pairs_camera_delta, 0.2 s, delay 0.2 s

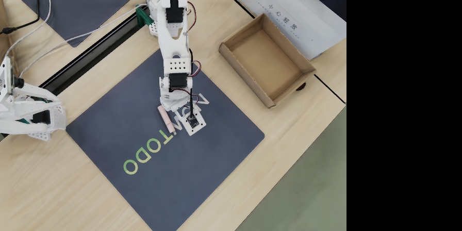R 12 -32 578, -2 24 97, -82 56 -16, 42. Camera 616, 5 -19 -98

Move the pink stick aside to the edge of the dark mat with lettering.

position x=-9 y=+7 z=+1 rotation rx=-0.1 ry=+0.3 rz=+1.8 grip=-1
